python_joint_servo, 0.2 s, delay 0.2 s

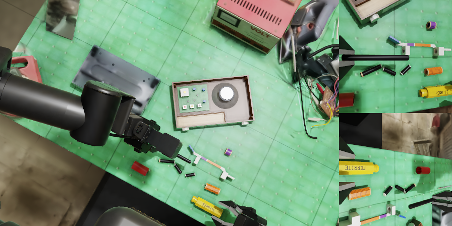R joints -25 -68 89 -111 -17 0 20, 172 -140 59, -2 71 -70, 100 1 -1, 36. L joints -45 53 -92 -124 24 51 -19, 252 103 69, 0 -38 -92, -100 0 0, 10. Camera 202 35 1059, 14 8 -99, 48 -88 0
right.servo_j([-0.442, -1.196, 1.547, -1.937, -0.300, 0.001, 0.347])
right.gripper.move(0.036)
left.servo_j([-0.783, 0.930, -1.607, -2.165, 0.425, 0.885, -0.331])
left.gripper.move(0.010)

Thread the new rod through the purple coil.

right.servo_j([-0.544, -1.020, 1.467, -1.697, -0.399, -0.052, 0.506])
right.gripper.move(0.030)
left.servo_j([-0.738, 0.867, -1.630, -1.939, 0.339, 0.729, -0.376])
left.gripper.move(0.000)
